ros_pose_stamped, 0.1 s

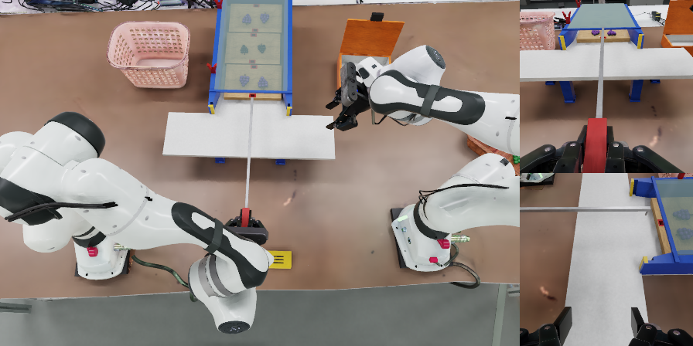R 284 -214 261, 3 57 -82, 100 -6 0, 66. L -5 45 212, 85 -5 -53, -6 -100 0, 21. Camera -304 -4 1267, 38 1 -93, -2 -100 -1
right_pose: {position: {x: 0.2838, y: -0.2138, z: 0.2613}, orientation: {x: -0.694, y: -0.655, z: -0.215, w: 0.205}}
right_gripper: {position: 0.0658}
left_pose: {position: {x: -0.0054, y: 0.0447, z: 0.2115}, orientation: {x: 0.873, y: -0.026, z: 0.486, w: 0.014}}
left_gripper: {position: 0.0211}

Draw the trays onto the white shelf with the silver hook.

right_pose: {position: {x: 0.2841, y: -0.2140, z: 0.2613}, orientation: {x: -0.694, y: -0.655, z: -0.215, w: 0.205}}
right_gripper: {position: 0.0657}
left_pose: {position: {x: -0.0039, y: 0.0411, z: 0.1933}, orientation: {x: 0.870, y: -0.025, z: 0.493, w: 0.015}}
left_gripper: {position: 0.0002}
